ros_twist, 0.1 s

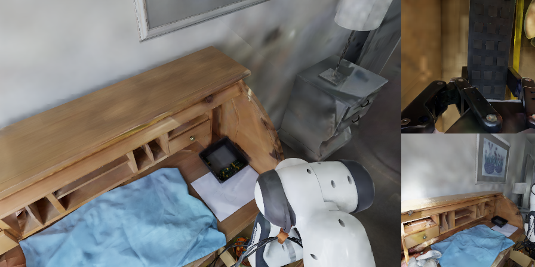R 253 -225 48, -23 -3 -97, 97 4 -23, 52. Camera 170 206 1171, 54 -41 -74, -61 -80 0

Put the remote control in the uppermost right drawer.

twist: {linear: {x: 0.000, y: 0.000, z: 0.000}, angular: {x: 0.00, y: 0.00, z: 0.00}}
gripper: {position: 0.066}
